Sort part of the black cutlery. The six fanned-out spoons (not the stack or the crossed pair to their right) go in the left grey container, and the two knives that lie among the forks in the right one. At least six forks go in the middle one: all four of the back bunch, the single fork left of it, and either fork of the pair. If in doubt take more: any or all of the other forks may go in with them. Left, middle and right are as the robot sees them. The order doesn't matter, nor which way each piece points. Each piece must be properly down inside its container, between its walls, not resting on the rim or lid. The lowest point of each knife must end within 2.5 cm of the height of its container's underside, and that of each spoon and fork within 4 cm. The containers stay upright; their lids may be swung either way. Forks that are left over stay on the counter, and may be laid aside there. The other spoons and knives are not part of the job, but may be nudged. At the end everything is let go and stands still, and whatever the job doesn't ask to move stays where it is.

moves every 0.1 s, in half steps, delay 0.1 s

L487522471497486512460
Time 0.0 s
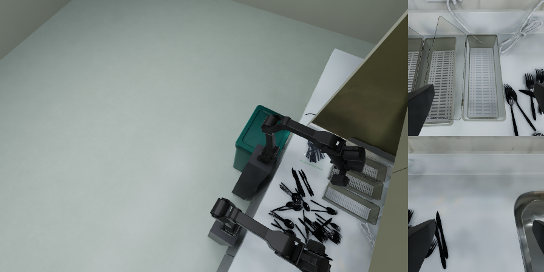C564 R609749221567563460449499414085 L670745317566563459449498414086

L475542445495472525460
L464560420494458535460
L459568412495452539474
L454574403493450539495
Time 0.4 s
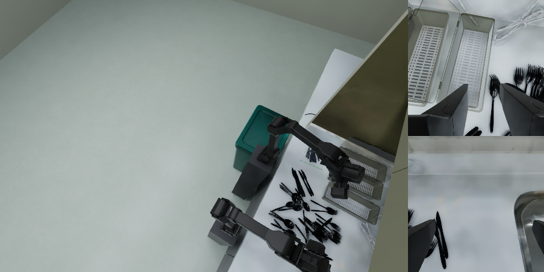C564 R609749221567563460449499414085 L665754306561574471468489406026

L456574404493448539500
L456572402491450541500
L456572404491450541500
L454570403491450541500
